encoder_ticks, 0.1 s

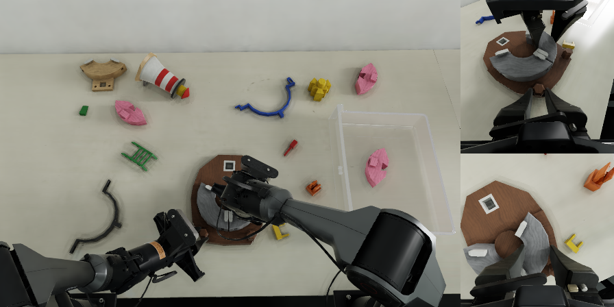R joints 55 107 -64 -13 51 92, 229 -53 50, 14 -10 -98, -50 -87 2, 45. L joints -55 93 -12 -3 -31 2, 168 60 37, 41 -57 -71, -81 -58 -1, 22. Camera 9 -10 834, 42 -1 -91, -1 -100 0
2676,3263,1323,1901,2632,3092,45,1423,3104,1910,2019,1691,2069,22

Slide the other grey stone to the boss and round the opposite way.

2679,3267,1320,1900,2633,3111,34,1416,3110,1914,2006,1675,2070,10
